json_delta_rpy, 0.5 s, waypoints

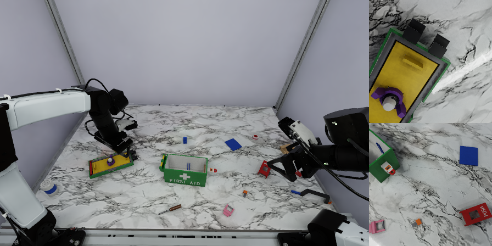R 162 -285 236, 58 43 -69, 60 -80 -1, 95. L 283 249 118, 5 -8 -100, -56 -83 4, 94. Camera -175 -1 643, 76 0 -65, 1 -100 1

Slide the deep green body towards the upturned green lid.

{"right": {"position": {"x": -0.1, "y": 0.1, "z": 0.1}, "rotation": {"roll": 0.0, "pitch": -0.1, "yaw": 0.0}}, "left": {"position": {"x": -20.0, "y": -136.0, "z": 14.6}, "rotation": {"roll": -10.3, "pitch": -11.0, "yaw": -34.6}, "grip": 0.99}}
